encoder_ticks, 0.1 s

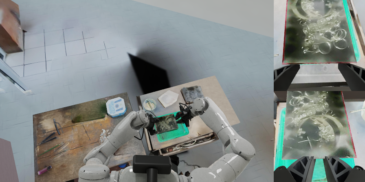R joints -32 -35 13 -75 14 -3 72, 415 -225 79, -12 46 -88, 97 24 0, 12. L joints 69 -77 -48 -98 33 57 -69, 368 -71 72, 12 -48 -87, -97 -25 1, 79. Camera -2 55 1241, 48 1 -88, 5 -100 2
1681,1648,2193,1200,2212,2013,2863,12,2832,1171,1499,933,2423,2702,1261,79

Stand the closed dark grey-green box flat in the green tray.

1692,1654,2175,1204,2228,1998,2859,12,2825,1152,1506,939,2425,2704,1265,78
